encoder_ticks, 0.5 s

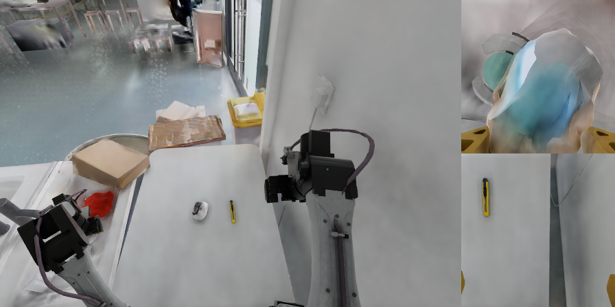R joints -13 76 97 -84 -6 -10, 270 -238 321, 47 0 -88, -1 -100 -1, 94. L joints 40 141 100 -39 -2 15, 371 520 -53, 11 15 -98, 43 -90 -9, 52. Camera -57 -57 815, 70 -4 -71, -7 -100 -1
1906,2914,3156,1090,1984,1933,94,2505,3655,3191,1601,2023,2222,52

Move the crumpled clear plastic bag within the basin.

1906,2914,3156,1090,1984,1933,94,2565,3502,2998,1629,2155,2314,48
